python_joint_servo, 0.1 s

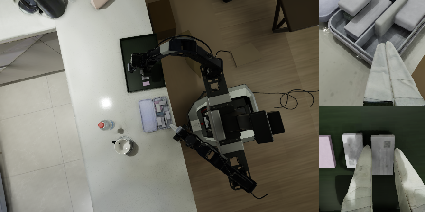R joints -14 126 -76 22 1 -9, 410 -428 39, 26 -5 -97, -9 -100 2, 21. L joints -51 147 -41 -83 0 3, 315 -57 21, 57 -72 -40, -79 -62 0, 0. Camera 389 -92 1234, -2 -9 -100, -97 23 0
right.servo_j([-0.242, 2.200, -1.319, 0.376, 0.014, -0.150])
right.gripper.move(0.021)
left.servo_j([-0.896, 2.561, -0.717, -1.457, 0.001, 0.055])
left.gripper.move(0.000)

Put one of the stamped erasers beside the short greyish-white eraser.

right.servo_j([-0.256, 2.213, -1.324, 0.371, 0.039, -0.175])
right.gripper.move(0.014)
left.servo_j([-0.894, 2.568, -0.712, -1.438, -0.006, 0.057])
